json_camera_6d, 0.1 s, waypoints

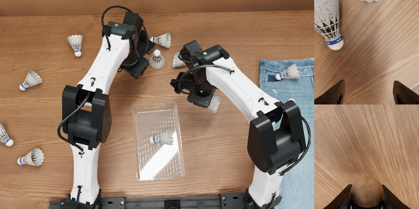R 145 -16 884, 9 37 93, 41 -86 30, 27. L -75 -116 932, 9 27 96, 78 58 -24, 49. Camera 939, -1 -34 -94
{"right": {"position": [0.145, -0.016, 0.884], "rotation": [-0.906, -0.358, 0.226, 0.415, -0.859, 0.300], "gripper": 0.027}, "left": {"position": [-0.075, -0.116, 0.932], "rotation": [0.618, -0.770, 0.159, 0.781, 0.578, -0.237], "gripper": 0.049}}

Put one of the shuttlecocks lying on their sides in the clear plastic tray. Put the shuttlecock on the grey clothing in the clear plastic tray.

{"right": {"position": [0.033, 0.106, 0.826], "rotation": [-1.000, 0.018, 0.024, -0.008, -0.935, 0.355], "gripper": 0.024}, "left": {"position": [-0.098, -0.158, 0.952], "rotation": [0.427, -0.886, 0.181, 0.902, 0.403, -0.156], "gripper": 0.049}}
